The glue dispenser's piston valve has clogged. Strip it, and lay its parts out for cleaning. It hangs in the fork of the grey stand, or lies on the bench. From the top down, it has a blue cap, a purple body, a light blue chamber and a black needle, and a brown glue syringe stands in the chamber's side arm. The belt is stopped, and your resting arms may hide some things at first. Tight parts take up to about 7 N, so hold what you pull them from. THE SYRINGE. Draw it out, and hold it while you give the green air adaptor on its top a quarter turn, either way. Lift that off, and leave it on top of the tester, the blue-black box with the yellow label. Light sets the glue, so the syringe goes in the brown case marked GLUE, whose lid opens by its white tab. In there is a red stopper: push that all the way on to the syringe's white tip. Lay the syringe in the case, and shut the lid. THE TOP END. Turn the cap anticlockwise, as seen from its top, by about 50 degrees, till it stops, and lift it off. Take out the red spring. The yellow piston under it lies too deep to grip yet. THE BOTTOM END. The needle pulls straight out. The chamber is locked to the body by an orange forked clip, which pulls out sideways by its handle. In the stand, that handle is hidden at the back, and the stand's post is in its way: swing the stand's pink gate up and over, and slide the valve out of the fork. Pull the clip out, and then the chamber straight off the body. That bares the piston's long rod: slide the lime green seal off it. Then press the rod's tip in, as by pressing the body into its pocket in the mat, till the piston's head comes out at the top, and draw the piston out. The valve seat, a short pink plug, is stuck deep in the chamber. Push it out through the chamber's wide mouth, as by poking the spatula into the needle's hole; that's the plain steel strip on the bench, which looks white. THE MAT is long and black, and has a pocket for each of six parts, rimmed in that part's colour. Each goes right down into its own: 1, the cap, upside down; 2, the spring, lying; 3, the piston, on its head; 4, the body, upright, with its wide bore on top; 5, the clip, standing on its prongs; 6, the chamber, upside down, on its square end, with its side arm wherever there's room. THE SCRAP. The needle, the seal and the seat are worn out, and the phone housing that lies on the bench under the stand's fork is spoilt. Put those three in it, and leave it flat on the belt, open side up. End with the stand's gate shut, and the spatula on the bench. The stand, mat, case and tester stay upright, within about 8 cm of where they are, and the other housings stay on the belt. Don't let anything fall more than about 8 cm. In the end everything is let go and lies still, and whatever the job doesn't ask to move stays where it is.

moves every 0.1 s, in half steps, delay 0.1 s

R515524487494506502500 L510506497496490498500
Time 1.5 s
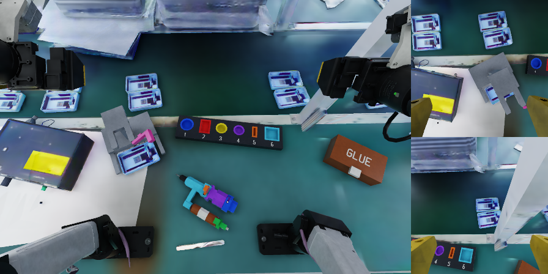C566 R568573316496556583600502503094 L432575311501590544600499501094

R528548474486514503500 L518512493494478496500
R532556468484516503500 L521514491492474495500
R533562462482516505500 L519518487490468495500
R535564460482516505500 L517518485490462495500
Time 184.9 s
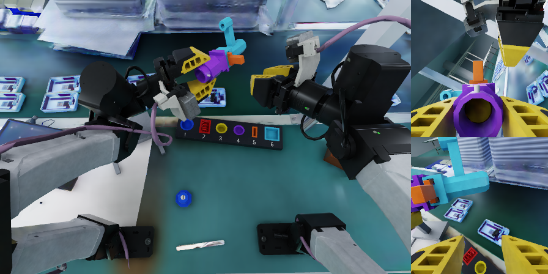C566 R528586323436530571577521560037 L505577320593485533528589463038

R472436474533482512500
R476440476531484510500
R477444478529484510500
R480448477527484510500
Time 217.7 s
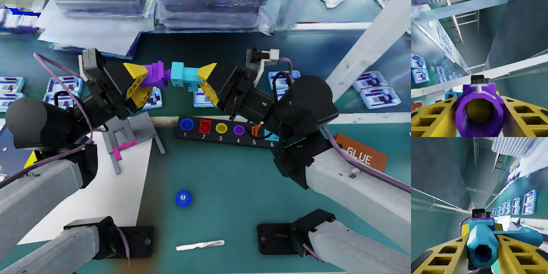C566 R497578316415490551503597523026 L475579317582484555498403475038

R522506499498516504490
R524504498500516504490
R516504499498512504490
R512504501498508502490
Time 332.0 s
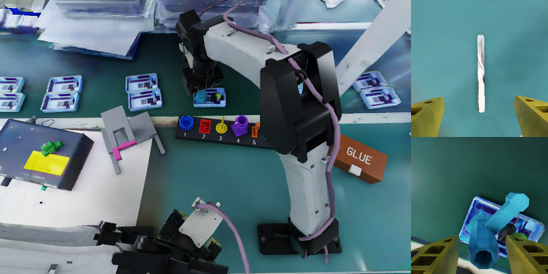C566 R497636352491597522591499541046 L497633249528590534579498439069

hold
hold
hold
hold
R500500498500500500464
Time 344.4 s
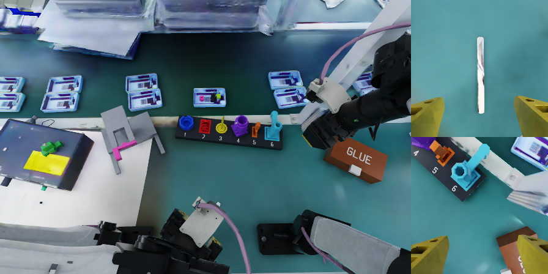C566 R569613305485597522578498562069 L497633249528590535579499439069

R497498490
R497498490
R497498492
R498498494
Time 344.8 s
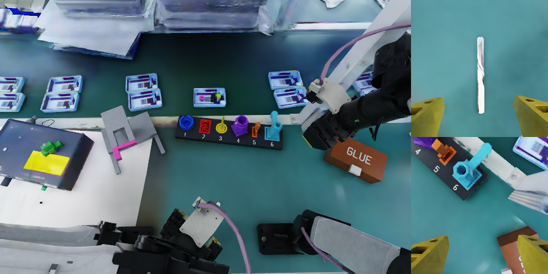C566 R569613305485597521578499562069 L497633249528590535579499439069

R498498496
hold
hold
hold
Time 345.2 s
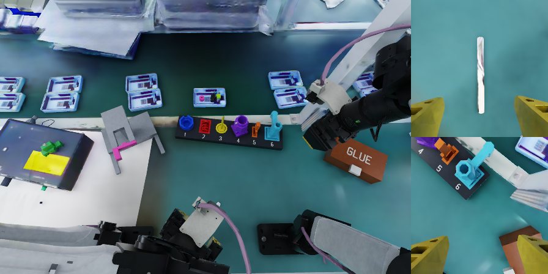C566 R569613304484597520578500562069 L497633249528590535579499439069

hold
hold
hold
hold
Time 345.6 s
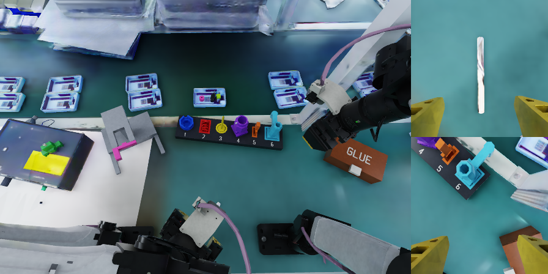C566 R569613304483597520578500562069 L497633249528590535579499439069

hold
hold
hold
hold
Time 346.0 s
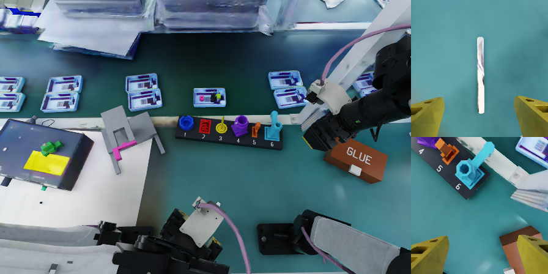C566 R569613304483597520578500562069 L497633249528590535579499439069

hold
hold
hold
hold
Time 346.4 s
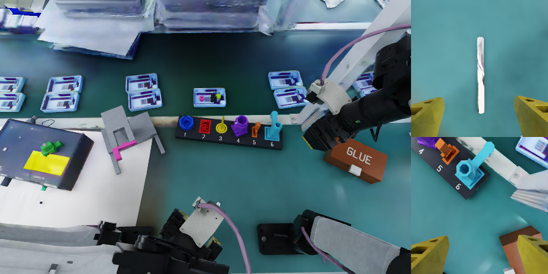C566 R569613304483597520578500562069 L497633249528590535579499439069

done
